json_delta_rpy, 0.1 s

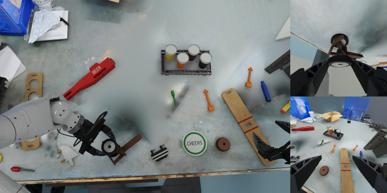R 261 -410 245, 75 30 -58, 39 -92 3, 89. L 262 140 85, -38 -58 -72, 84 -54 -2, 64. Camera 120 6 1026, 34 -2 -94, -5 -100 0

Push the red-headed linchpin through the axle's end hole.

{"left": {"position": {"x": 0.0, "y": 0.1, "z": -0.6}, "grip": 0.25}}
